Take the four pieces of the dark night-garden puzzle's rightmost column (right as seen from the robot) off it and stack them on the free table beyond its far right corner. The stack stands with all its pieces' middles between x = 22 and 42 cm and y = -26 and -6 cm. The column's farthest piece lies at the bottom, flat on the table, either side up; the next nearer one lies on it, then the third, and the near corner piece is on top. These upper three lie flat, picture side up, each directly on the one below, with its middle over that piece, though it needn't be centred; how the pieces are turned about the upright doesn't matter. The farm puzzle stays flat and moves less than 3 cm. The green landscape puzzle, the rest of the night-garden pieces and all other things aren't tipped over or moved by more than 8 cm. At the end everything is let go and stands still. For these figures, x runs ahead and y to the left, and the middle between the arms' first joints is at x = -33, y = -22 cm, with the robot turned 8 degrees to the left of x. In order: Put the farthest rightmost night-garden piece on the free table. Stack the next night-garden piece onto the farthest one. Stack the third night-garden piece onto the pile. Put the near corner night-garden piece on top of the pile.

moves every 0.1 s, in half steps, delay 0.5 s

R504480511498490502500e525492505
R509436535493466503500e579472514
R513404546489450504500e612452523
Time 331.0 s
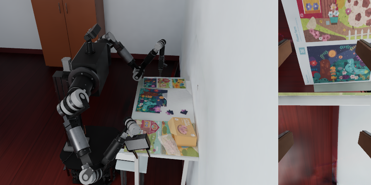C534 R506809526529596497595471489074e441790483 L548793756498600499487499401074e502786763

R512422531489460502500e590456519
R508466512496484499500e535480507
R502494502
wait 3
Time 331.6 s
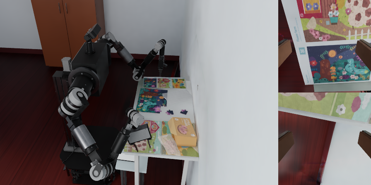C534 R507796533526596499595474515074e454785486 L548793756498600499487499401074e502786763

R507500508500498500500e505500505
R521498525502492500500e518502520
R541496549504482501500e536504542
R558496575504476501500e552504566
R569494598504470503500e566500585
R575492618504462503500e573492601
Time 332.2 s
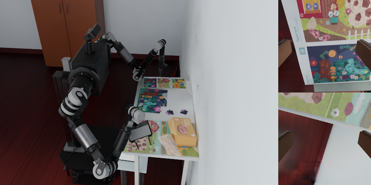C534 R508793534527596499595474520074e459783488 L548793756498600499487499401074e502786763

R575492638502456502500e573486618
R568490653497454504500e571476631
R560488662493450503500e565468638
R547488667490448500500e554460642
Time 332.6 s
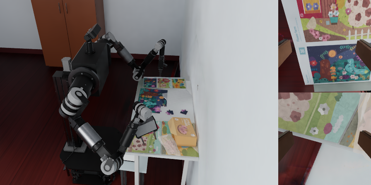C534 R518792547525597505591474533074e468783499 L548793756498600499487499401074e502786763

R531490666486448499500e541456644
R516490659484448499500e528452639
R504492646482450498500e516452628
R495494630480454498500e506452618
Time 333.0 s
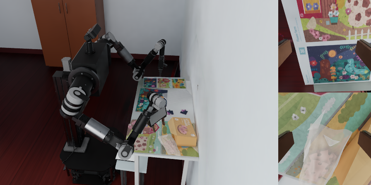C534 R534791577520597512575477562074e483779525 L548793756498600499487499401074e502786763

R490494608480460498500e499458602
R486494585484468497500e493466580
R487496563488478498500e492476558
R493498535492486498500e495484534
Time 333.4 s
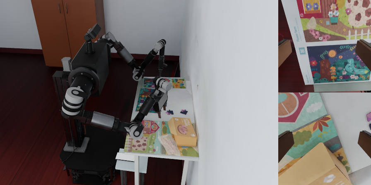C534 R541789612516598508543486589074e491770554 L548793756498600499487499401074e502786763

R496500511496494499500e498494512
hold
hold
hold
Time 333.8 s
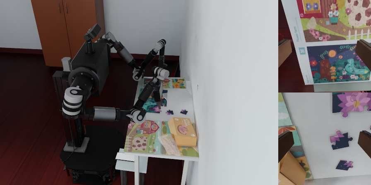C534 R539788634517599499517498599074e491762574 L548793756498600499487499401074e502786763

hold
R512520511502502502500e494506511
R532570531505502507500e477514532
R533612540501500513500e465520548
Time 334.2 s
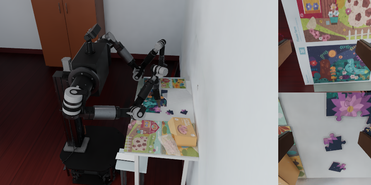C534 R538788637518598497513500599074e490760579 L548793756498600499487499401074e502786763

R513598527499498512500e471514541
R498542512e487508516
R498508502
R500500500
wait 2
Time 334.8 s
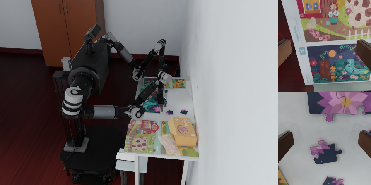C534 R544804643512599499513500599074e486763585 L548793756498600499487499401074e502786763

R500504500500500500495
R500510500500500500495
R498510500498500500489
R498510500498500500489
R500508500500500500489
R500508500500500500489
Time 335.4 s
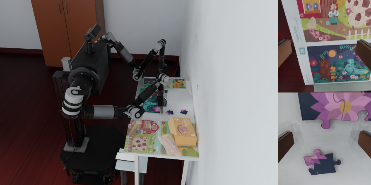C534 R544808643511599499513500599072e485764586 L548793756498600499487499401074e502786763

R500508500500500500489
R498508500500500500489
R498506500500500500489
R496502499500500500489
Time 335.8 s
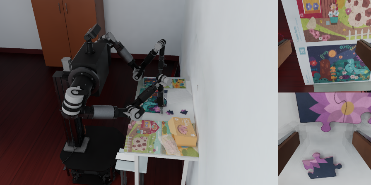C534 R544810643511599498513500599058e484765586 L548793756498600499487499401074e502786763

R498500500500500500489
R500500500500500500489
R500500500500500500489
R500500500500500500489
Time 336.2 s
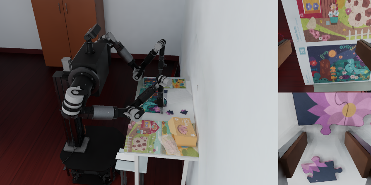C534 R544811644511599498512500599040e484766586 L548793756498600499487499401074e502786763

R500500500500500500489
R500500500500500500491
R500500500500500500493
R500500500500500500495
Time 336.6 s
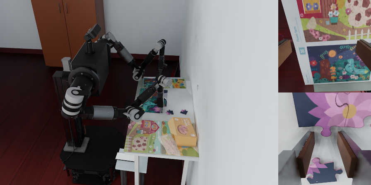C534 R543811644511599498512500599023e483766586 L548793756498600499487499401074e502786763

R500500500500500500495
R500500500500500500495
R500500500500500500505
R500488500
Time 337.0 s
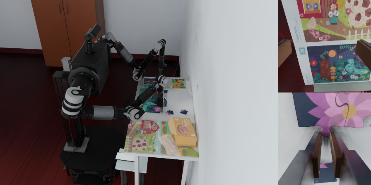C534 R544811644511599498512500599009e483766586 L548793756498600499487499401074e502786763

R500476500
R500476502
R500488502
hold
hold
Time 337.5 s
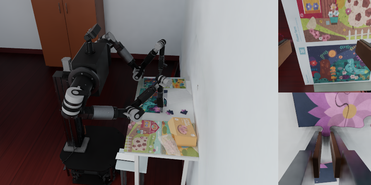C534 R543811643511599498512500599009e483766586 L548793756498600499487499401074e502786763

hold
R541502460501500496500e512502474
R616504377501500488500e534502427
R621502360499502487500e535500420
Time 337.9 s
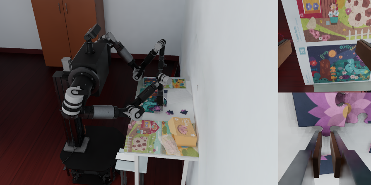C534 R543807643511599498512500599009e485764585 L548793756498600499487499401074e502786763

R554500429e516496462
R509500486
hold
hold
hold
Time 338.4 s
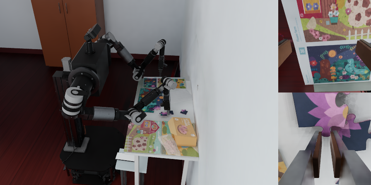C534 R558808628516599499512499599009e488765578 L548793756498600499487499401074e502786763

R502504500
R504508499
R504508499
R502508500
R500508500
R500504500498500500514
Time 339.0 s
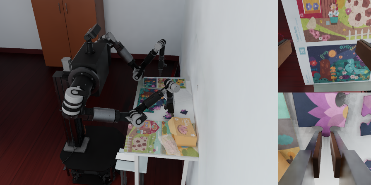C534 R563808623518598498513500599009e490765574 L548793756498600499487499401074e502786763

R500500500498500500512
hold
hold
hold
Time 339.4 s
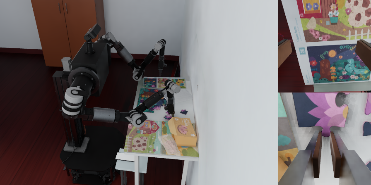C534 R563810623518598498513500599009e490765574 L548793756498600499487499401074e502786763

hold
R500488500
R500476500
R500478500
